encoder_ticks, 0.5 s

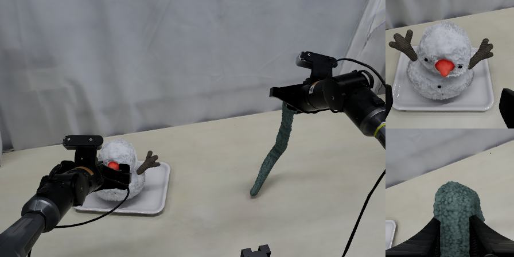R joints 6 81 -78 -4 45 24, 405 -271 341, 73 1 -68, -19 -96 -23, 22. L joints -18 79 -48 -7 12 6, 377 190 231, 75 -22 -62, -28 -96 0, 100. Camera -255 104 896, 73 -15 -66, -20 -98 0
2114,2971,1162,2005,2555,2321,22,1847,2945,1501,1972,2189,2112,100

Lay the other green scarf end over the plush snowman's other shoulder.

2150,2899,1088,2063,2576,2223,0,1749,3003,1526,1993,1979,2085,100
